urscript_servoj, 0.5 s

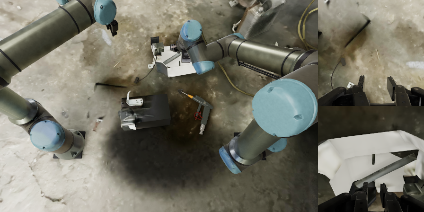R joints 117 -81 118 -150 -101 24, 468 -114 143, 41 1 -91, -3 100 0, 24. L joints 50 -88 93 -96 -91 14, 471 221 287, 0 0 -100, 80 60 0, 42. Camera -169 -2 976, 37 0 -93, 1 -100 0
servoj([2.0426, -1.4073, 2.0588, -2.6100, -1.7578, 0.4198]) # right
rq_move(186) # right
servoj([0.8645, -1.5284, 1.6223, -1.6684, -1.5833, 0.2366]) # left
rq_move(134) # left

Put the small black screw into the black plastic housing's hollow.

halt
